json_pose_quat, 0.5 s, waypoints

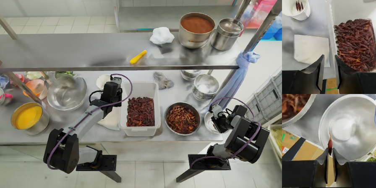R 204 -397 113, 44 17 -88, 52 -85 10, 9. L 326 196 250, 73 -12 -67, -17 -99 0, 23. Camera -171 48 1087, 54 1 -84, 0 -100 -2
{"right": {"position": [0.204, -0.397, 0.113], "rotation": [0.019, -0.931, -0.272, -0.243], "gripper": 0.009}, "left": {"position": [0.326, 0.196, 0.250], "rotation": [0.033, 0.910, -0.076, 0.406], "gripper": 0.023}}

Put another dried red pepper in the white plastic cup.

{"right": {"position": [0.223, -0.425, 0.122], "rotation": [-0.002, -0.899, -0.337, -0.280], "gripper": 0.006}, "left": {"position": [0.300, 0.123, 0.263], "rotation": [0.032, 0.913, -0.079, 0.400], "gripper": 0.024}}
